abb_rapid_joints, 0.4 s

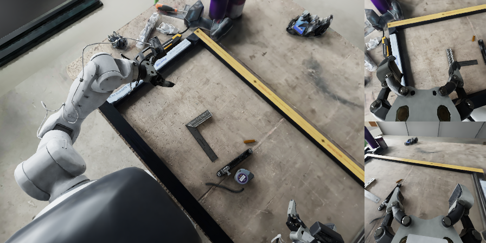R joints -86 -76 121 -127 -48 -26 59, 459 -344 227, 93 26 -25, 26 -96 -2, 120. L joints 82 -50 -110 -124 35 -3 -73, 456 346 228, 77 -22 -60, -26 -96 2, 120. Camera 207 -10 945, 21 22 -95, 73 -68 0
T_ROB_R: MoveAbsJ [-86.1,-76.0,121.3,-127.1,-48.2,-25.7,59.5], vmax, fine, tool0;
T_ROB_R: g_MoveTo 120.2;
T_ROB_L: MoveAbsJ [82.3,-50.4,-110.0,-124.3,35.3,-3.4,-73.4], vmax, fine, tool0;
T_ROB_L: g_MoveTo 120.2;

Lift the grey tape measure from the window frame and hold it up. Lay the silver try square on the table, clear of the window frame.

T_ROB_R: MoveAbsJ [-86.7,-73.9,118.8,-127.2,-48.0,-27.6,62.1], vmax, fine, tool0;
T_ROB_R: g_MoveTo 88.2;
T_ROB_L: MoveAbsJ [80.4,-48.3,-103.0,-124.8,37.2,2.5,-73.5], vmax, fine, tool0;
T_ROB_L: g_MoveTo 67.8;
